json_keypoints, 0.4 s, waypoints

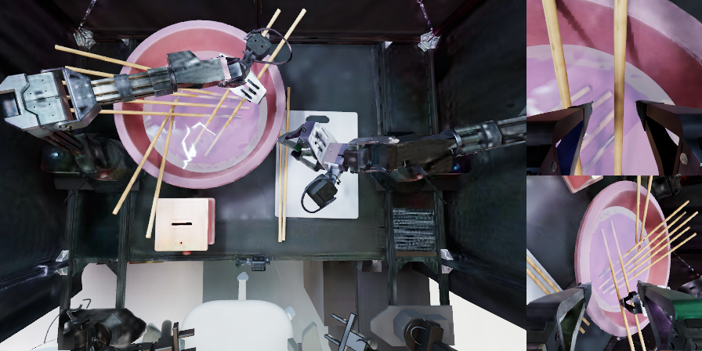R -5 -68 281, 18 72 -67, 41 56 72, 51. L 201 34 138, 27 -21 -94, -63 -77 -1, 38. Camera -123 -1 862, 9 -2 -100, 0 -100 2
{"right": {"points": [-26.4, -154.1, 361.7, -19.7, -87.5, 256.1, 9.5, -47.6, 306.7]}, "left": {"points": [168.7, 59.3, 251.0, 182.7, 11.0, 138.2, 219.8, 56.2, 138.6]}}

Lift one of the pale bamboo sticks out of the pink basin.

{"right": {"points": [-43.4, -145.3, 391.9, -27.1, -79.8, 286.7, -15.5, -35.4, 339.5]}, "left": {"points": [169.0, 58.1, 260.1, 185.7, 7.2, 148.9, 222.1, 52.5, 148.8]}}
